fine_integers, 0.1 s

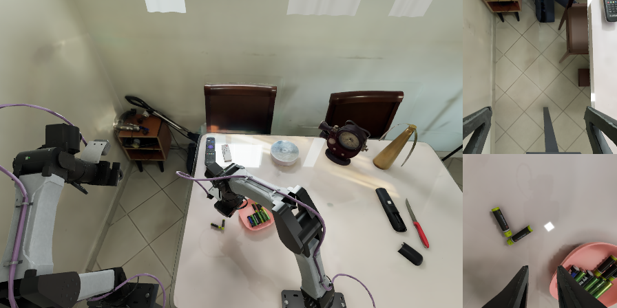R 281 -29 79, 1 1 -100, 80 -60 1, 26. L 277 356 305, 48 1 -88, -1 -100 -2, 90. Camera -109 -49 885, 64 2 -76, 4 -100 0
28100,-2928,7911,-28107,-14024,-222,2622,27701,35606,30520,-30290,256,-7816,8956

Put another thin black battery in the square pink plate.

26169,355,6535,-27006,-16122,-108,2648,27687,35620,30520,-30292,246,-7814,8960
